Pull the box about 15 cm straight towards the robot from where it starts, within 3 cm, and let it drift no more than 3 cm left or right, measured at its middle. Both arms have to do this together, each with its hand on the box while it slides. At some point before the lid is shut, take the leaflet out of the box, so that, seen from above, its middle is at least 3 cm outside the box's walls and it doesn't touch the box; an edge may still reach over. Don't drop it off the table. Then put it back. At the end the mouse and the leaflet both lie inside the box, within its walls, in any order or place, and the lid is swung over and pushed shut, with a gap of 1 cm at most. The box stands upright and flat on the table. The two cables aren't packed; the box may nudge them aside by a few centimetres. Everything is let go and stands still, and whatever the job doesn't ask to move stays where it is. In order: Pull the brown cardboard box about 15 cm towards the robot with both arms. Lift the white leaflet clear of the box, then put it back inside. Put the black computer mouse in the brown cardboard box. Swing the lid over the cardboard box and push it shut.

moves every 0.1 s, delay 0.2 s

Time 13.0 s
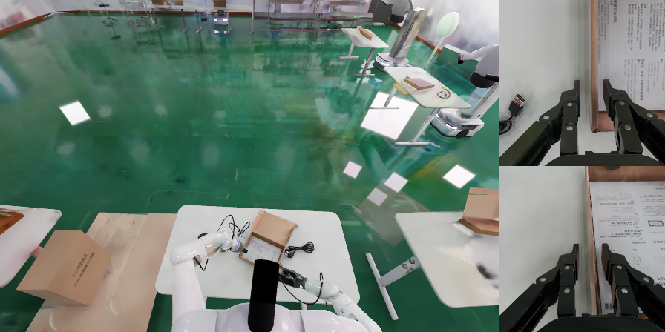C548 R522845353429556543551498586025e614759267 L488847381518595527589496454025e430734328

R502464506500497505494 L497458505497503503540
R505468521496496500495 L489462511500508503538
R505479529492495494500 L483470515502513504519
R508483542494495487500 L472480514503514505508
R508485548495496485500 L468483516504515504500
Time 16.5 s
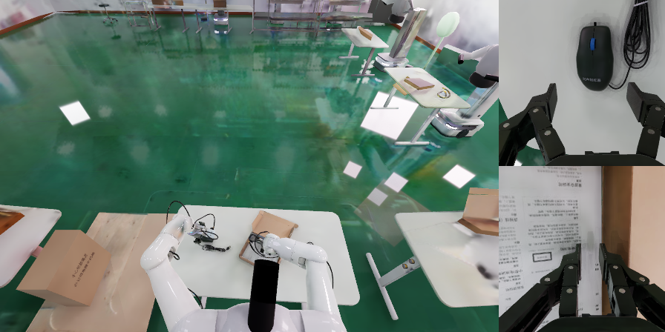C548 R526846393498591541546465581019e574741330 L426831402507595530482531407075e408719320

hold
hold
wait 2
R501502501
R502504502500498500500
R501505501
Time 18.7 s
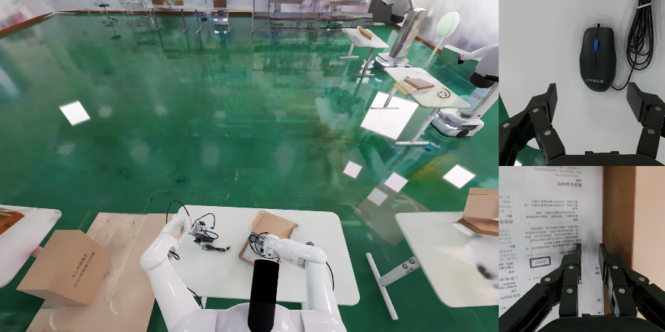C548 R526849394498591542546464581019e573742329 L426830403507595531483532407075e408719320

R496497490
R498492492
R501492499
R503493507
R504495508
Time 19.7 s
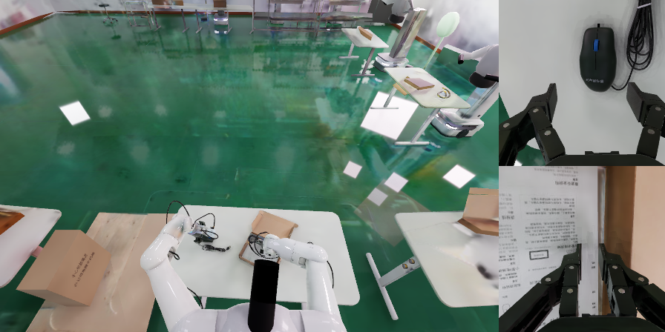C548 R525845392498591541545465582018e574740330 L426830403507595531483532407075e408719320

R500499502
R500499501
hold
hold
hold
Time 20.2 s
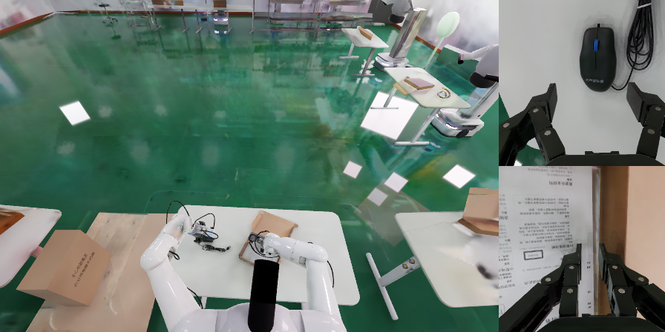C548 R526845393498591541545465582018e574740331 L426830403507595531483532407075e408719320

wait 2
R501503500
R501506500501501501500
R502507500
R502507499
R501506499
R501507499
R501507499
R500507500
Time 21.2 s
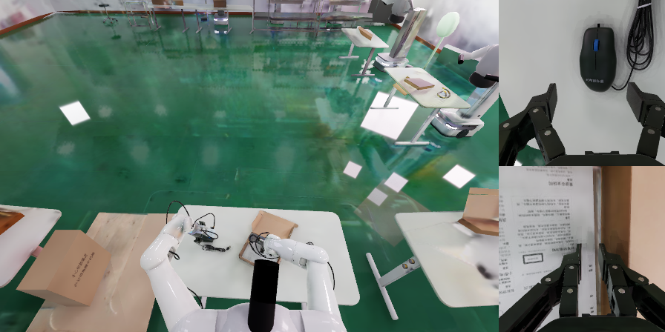C548 R526847393497591542546464581018e575741330 L426830403507595531483532407075e408719320

R499506500
R500506499
R500500500
R500500500
hold
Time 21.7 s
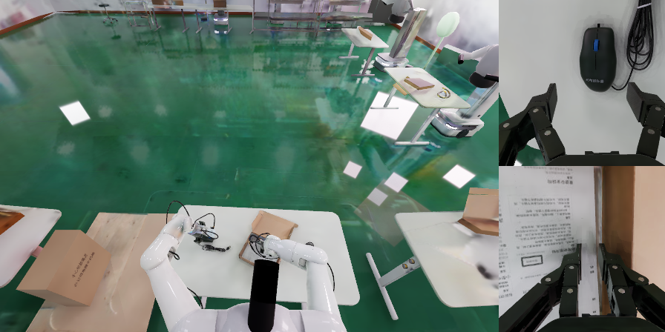C548 R526849394497591542546464581018e575742329 L426830403507595531483532407075e408719320

hold
R500503499500500500482
R500505499500500500482
R501504499500500500491
R501503499500500500492
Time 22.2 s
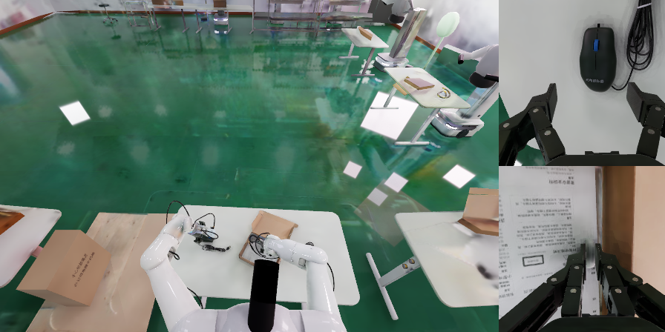C548 R526849394497591542546464581010e574742329 L426830403507595531483532407075e408719320

R501503499500500500492
R501502499500500500492
R501502498
R501502498
R501503498
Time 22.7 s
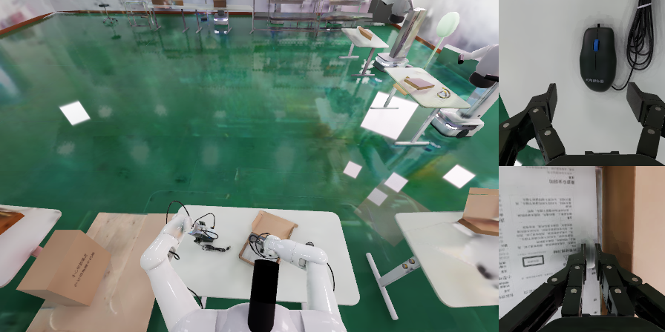C548 R525849394496591542546464581009e574742329 L426830403507595531483532407075e408720320

R501503498
R501502498
R501502498
R501499498498500500492 L499509502
R500495497496500501492 L498518505
R499485495493501504492 L501528506
R497476495491501505492 L505533506500502500500
R498468496491501505492 L506531504
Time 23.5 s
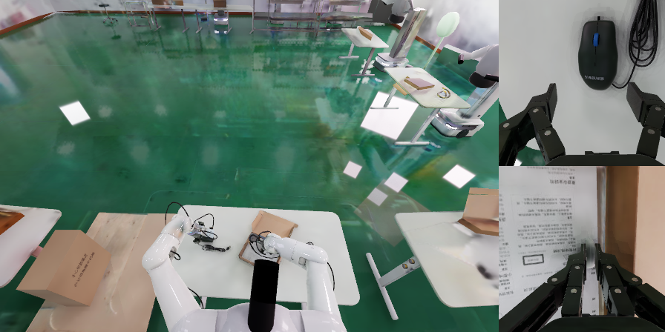C548 R525848392495592538546469583009e575740330 L424835404507595531483532407075e410722321

R496465493492501505492 L507526502
R497471494494501504492 L507518501
R497473492495501503492 L507514500
R494470488495501503492 L505511501
R492468487495500503492 L505510501
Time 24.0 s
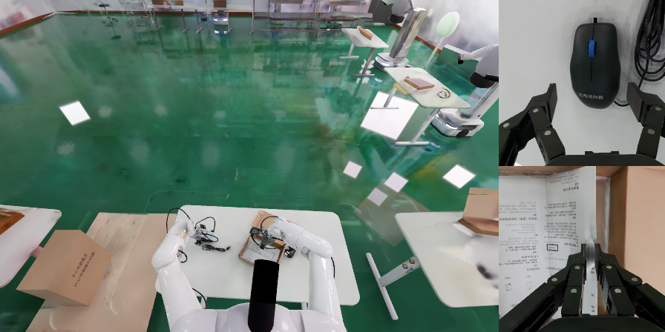C548 R523834388488596524549485586009e577729334 L424847406507595531482532407075e416729323

R491470485495500503492e502473506 L505506501500500499460
R491471483495500502492e503471505 L505503501500500499460
R491470485496500502492 L504501501500500500460
R488474481496500503492 L503499500500501500460
R486478476494500504492 L501499500500501500460
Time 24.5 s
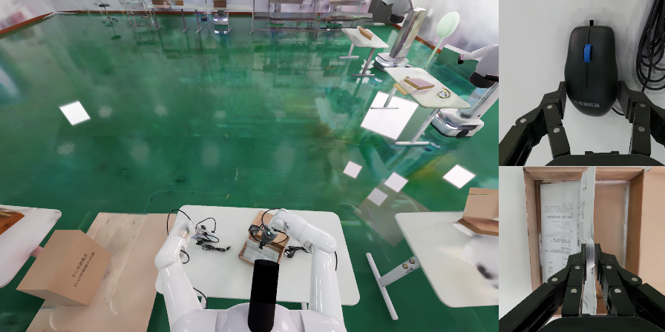C548 R519819379483598514549496587009e578718337 L425850406507595531482532407056e417731324

R487481477494500503492e502478501 L501500500500500500460
R487485476494500503492e502478501 L500496500
R483485474493500505492 L500492500
R484488473493501505492 L498490501
R485494471492501504492 L497483500
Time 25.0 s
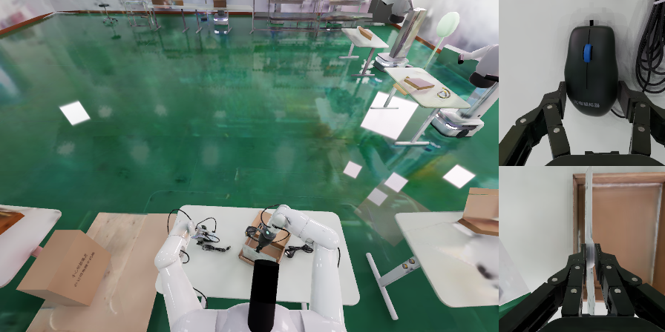C548 R512810366478597503549509587009e578709337 L426849406508595531482532407056e417730323

R484498469492500504492e500493500 L498477500
R484500469492500504492e501493500 L496475501
R483501472493500504492 L494473499
R483505472494500504492 L495471499
R485508471494500503492 L494472500
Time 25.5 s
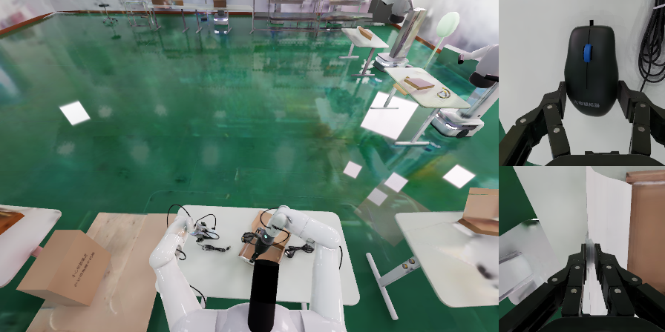C548 R504807351471595490548524584009e579708337 L427839406509595531483532407056e414725323

R490505482496500502492 L494483500
R492505486497500502492 L495490499
R491505485497500502492e501500500 L496493498
R492505485496500502492e500499500 L496493498
R493503490 L497494498
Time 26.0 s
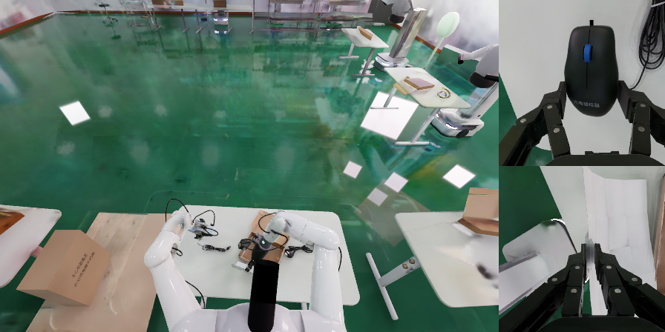C548 R499810340467593482547533582009e579711337 L426829407508595531483532407056e411719323

R494503493499501501492 L497495498
R497504492498500501492 L497497498
R498504494 L497499498
R497503494 L497501498
R497503493499500501492 L497501498
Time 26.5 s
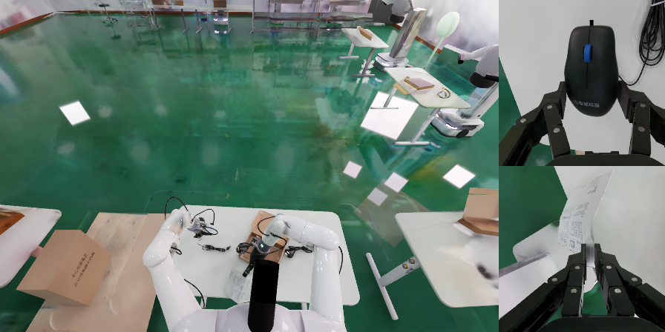C548 R496812335465591478546537581009e579712337 L426825407508595532483533407056e411717323

R498503494 L497502498
R499502497 L497502498
L498501498
hold
hold
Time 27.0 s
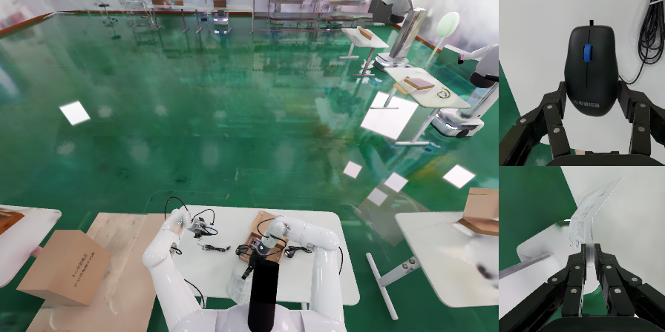C548 R495812332464590477546539580009e579713337 L426826406508595531482532407056e411717323

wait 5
R504501507500500499492
R508502513502500498492
R513503521504500498492
R517503529506500497492
R518503529505501497492
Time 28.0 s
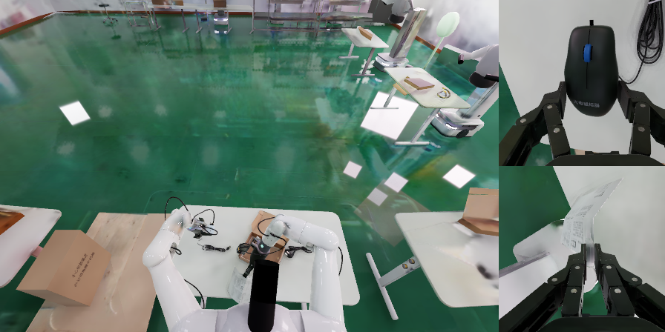C548 R497813336465591479546536581009e579713337 L426826406508595531482532407056e411717323

R518502529505500497492
R519504531506500496492
R519505531507500496492
R517508529507500497492
R517512530507500497492
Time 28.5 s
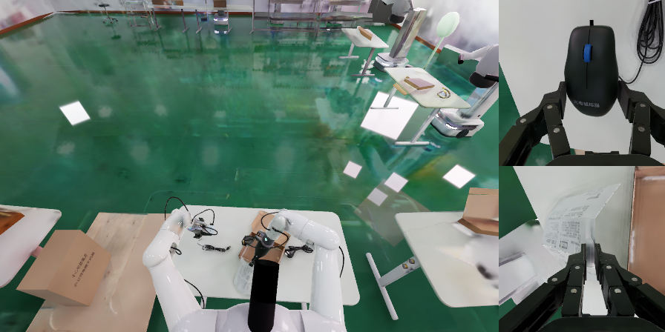C548 R505815351470595488548525584009e579711337 L426826406508595531482532407056e411717323

R516514529506501496492
R515516527506501496492
R513518526507499496492
R513518524507499497492
R512520524508500496492
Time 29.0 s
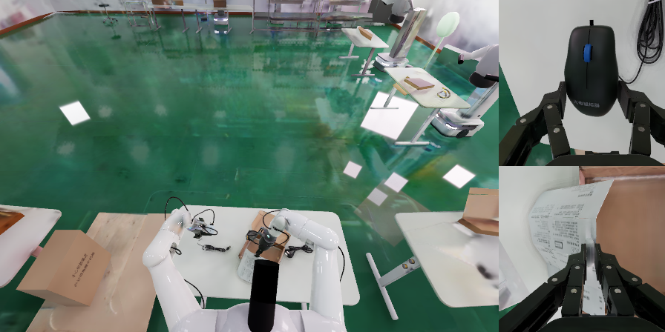C548 R513822366476597501550512586009e579712337 L426826406508595531482532407056e411717323

R514523524509500495492
R512521520508499496492
R510521519508499496492
R511524521509500495492
R508519515507500496492
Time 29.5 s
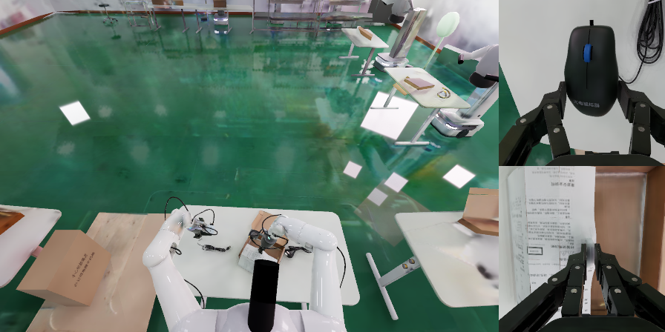C548 R520833379483597515550495587009e579716336 L426826406508595531482532407056e411717323

R505518514507499496492
R508521518510499495492
R508523516510498495492e496524496
R507521514509498495492e495526495
R506516510506500496492
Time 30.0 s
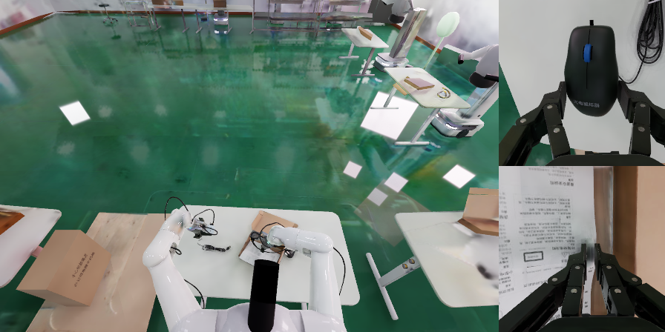C548 R525843389491595531549477584009e577723336 L426826406508595531482532407056e411717323

R502512505504499497492
R500505503502499499514
R500502500500500500507
hold
hold
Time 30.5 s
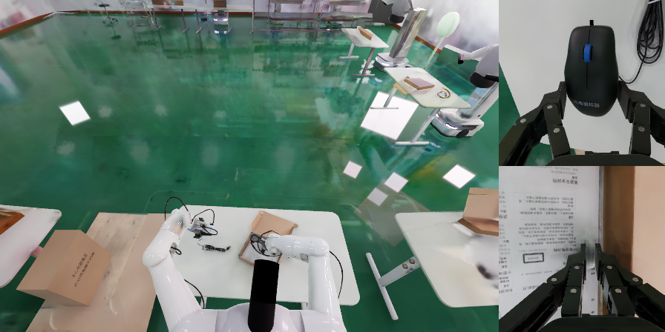C548 R527849393495592539547467582010e575730334 L426826406508595531482532407056e411717323

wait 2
R499493498499500500500
R498486497498499501500
R497474496496498503500
R500465497495499504500
R502470500497500503500e512486500
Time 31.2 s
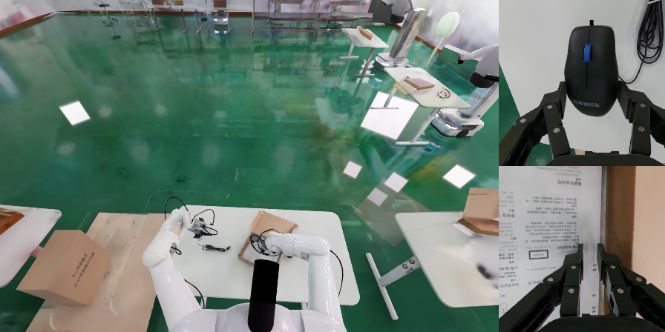C548 R526846391494593536546471584015e577727334 L426826406508595531482532407056e411717323

R511473501498501507485e530492491 L508498498500502500490
R520475496497500511485 L515496496500504500490
R532480500498503512493 L525493494500506500490
R533485504500505512500 L530491493501508500490
R530490501501505511500 L531491493501508500490
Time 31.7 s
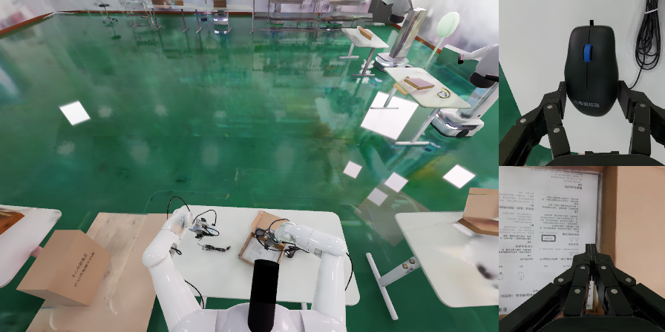C548 R529832389481594530547482587000e591721331 L430825405509595531479532408056e410717323

R529493499501506511500 L530493492501507500490
R528494498502506511500 L532494492501508500490
R529495498502506511500 L536493492500509499490
R520498498501505506500 L522496495500506500490
R520499499501506506500 L525497495501506500490
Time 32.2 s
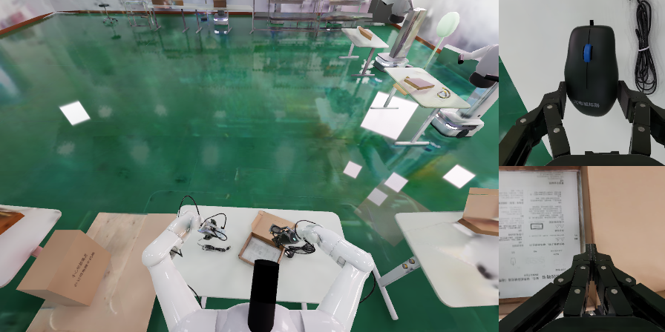C548 R540826390465588533554490583000e610722319 L445821402513594531468533411056e410716323

R518496498504505508500 L532498492501508500490
R526498497503508509500 L539497491501510499490
R519501496501505505500 L524498495500506499490
R517500497502506505500 L524500495500505500490
R517498498505506507500 L532500492501507500490
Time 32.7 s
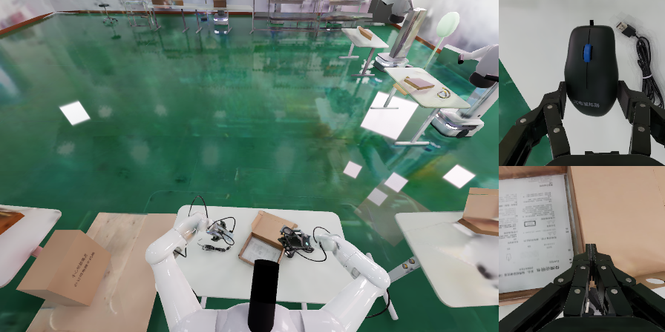C548 R549824390456581540562495579000e621725305 L460819399517594530457534417056e413715325

R523501495505507508500 L541500490501510499490
R517504494501506505500 L525501494500506499490
R516504494501506505500 L525503494500506500490
R515500497505506506500 L532505491500508500490
R522504494505509507500 L540506488501510499490
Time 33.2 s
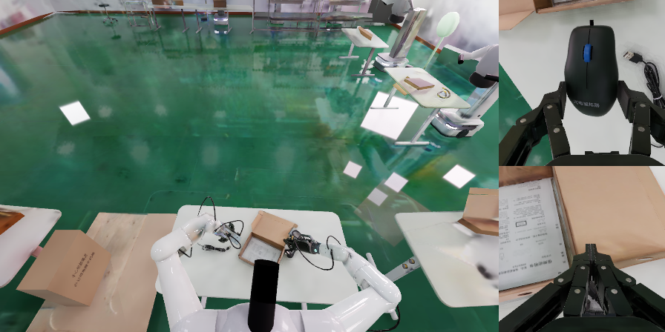C548 R557824388452573548569498572000e627727294 L473819396521593529449535422056e417716327

R515507491502506504500 L526504493501506499490
R513509491501506505500 L525505493500506500490
R513503495505506506500 L531507492500508500490
R518508491505509507500 L540509489500509499490e521512507
R510512487501506504500 L526506492500506499490
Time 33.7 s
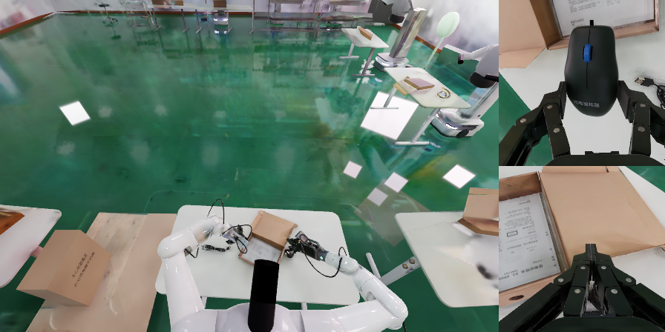C548 R563821389450561561576498565000e629733281 L487821393524593527439536429056e423718330

R506513487500505504500 L524504493500505499490
R506504495503504504500 L526504495501505499490
R507508493502505505500 L528505494501505499490
R502508491502503504500 L523504495500504499490
R501506493501502503500 L518504495500504499490
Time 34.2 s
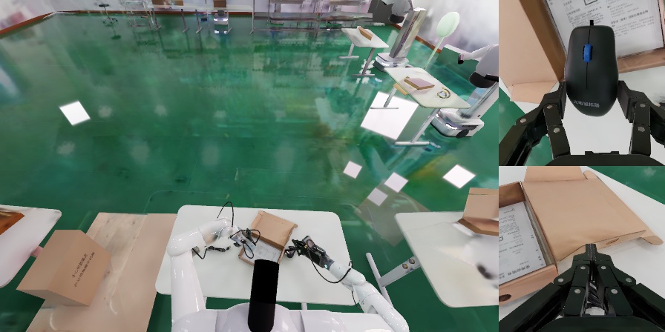C548 R570822388452553570582499557000e628739271 L498824390526593525433536436056e429721333

R501505495501502503500 L513504496500503499490
R502502498 L510504496
R501503497501502502500 L510504496500502500490
R501501498 L510504496500503500490
R501502498501501501500 L510503497
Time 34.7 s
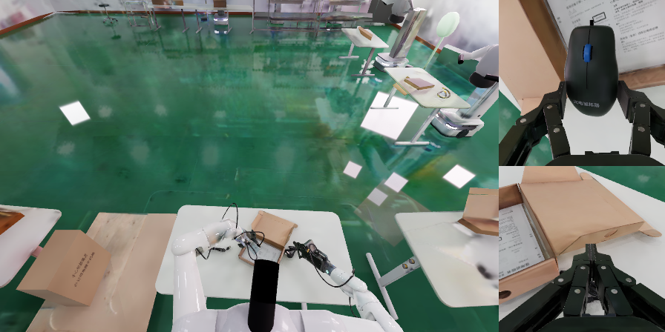C548 R572824386453548574584501554000e625745265 L506825389529593524430538440056e433722334

R501501499502501501500 L510503497500502500490
R501501499 L508503497
R499502498 L505502498
L503501499
L503501499
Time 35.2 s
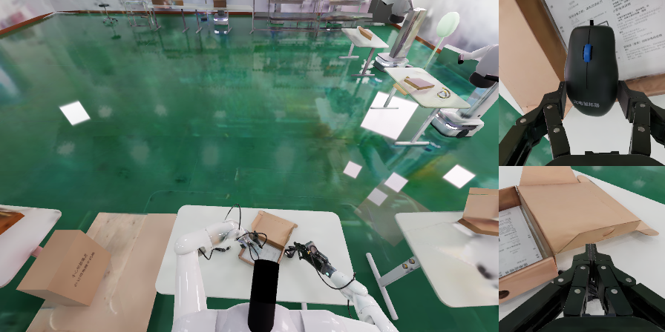C548 R573825385453546575585501552000e624748262 L509826388529593524428538442056e436723334

L502501499
L502501499
L502501499
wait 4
L504506497499501498490
L509511493498501497490
L513520488498500496490
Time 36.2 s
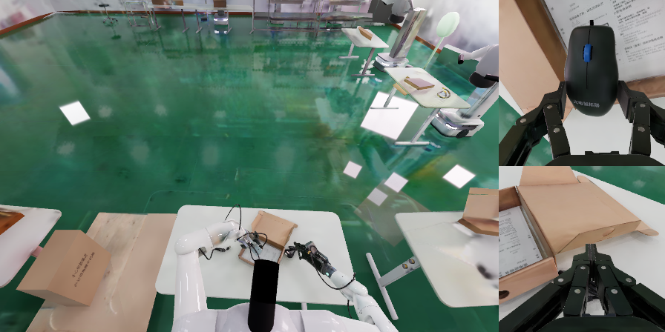C548 R573825385453546575585501552000e624748262 L510827388530593524427538442056e436724334

L517526486498501495490
L511519489498501497490
L504518494500500500490
L504519498
L503523495502499501490
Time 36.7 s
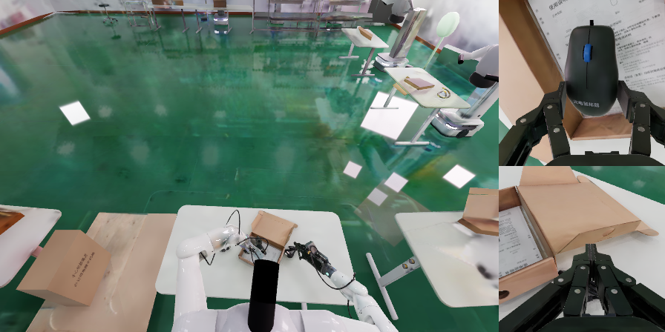C548 R573825385453546575585501552000e624748262 L516836384535591521429541442056e436731332

L501522497502498502490
L502516497
L502511498501500501490
L501505500501500500517
L501502499501500500517
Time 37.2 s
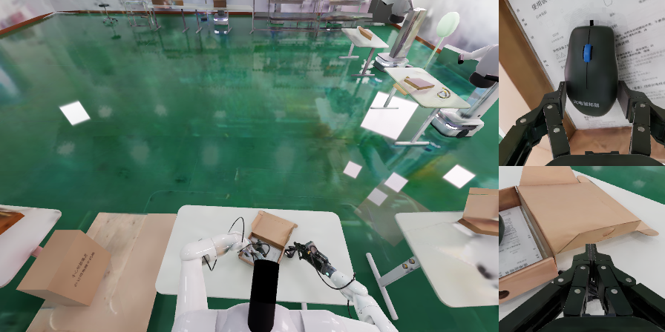C548 R573825385453546575585501552000e624748262 L516845383532591525429541442056e439737331

L500500499500500500514
hold
hold
hold
hold
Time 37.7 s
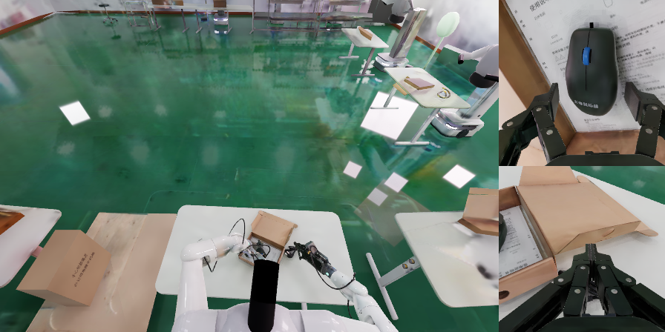C548 R573825385453546575585501552000e624748262 L517846383532591525429541443071e439738330

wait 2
L499491500
L498482499498501500500
L497466499496501499500
L497452502495500498500
L494457500494497498460
L490469496491494499460
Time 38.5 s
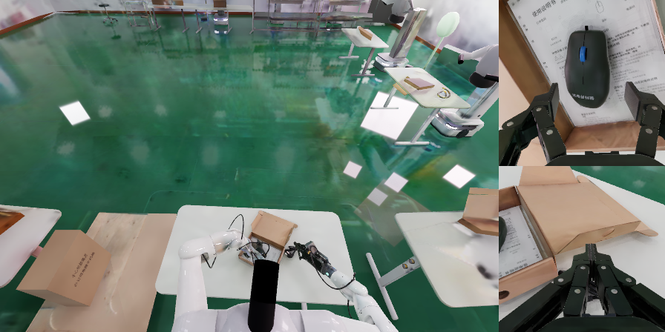C548 R573825385453546575585501552000e624748262 L515839380532593520427537442071e438732332

L485486490488491500469
L485494489488488500489
L485501485487488500500
L486503484487488499500
L486507484487488499500
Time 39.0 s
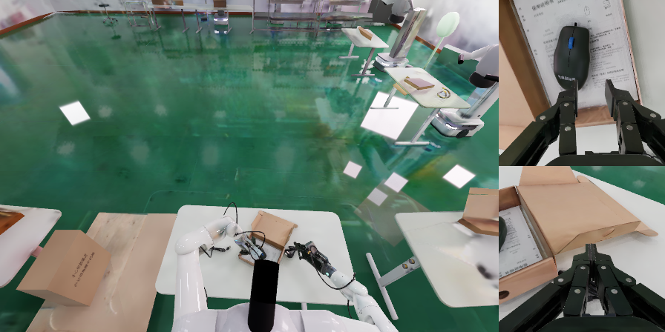C548 R573825385453546575585501552000e624748262 L507830375530595508435527428030e436723335

L486510484487489500500
L489516487489491500500
L498517490493494499500
L502512493496497499500
L505510496
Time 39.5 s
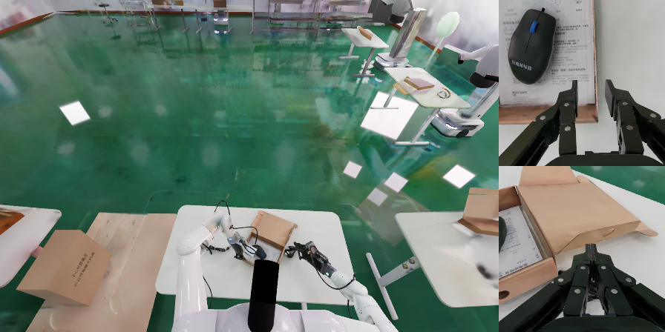C548 R573825385453546575585501552000e624748262 L497836368530595493451508413030e438725334

L506511499
L505511500
L504509501
L504508501
L504505500
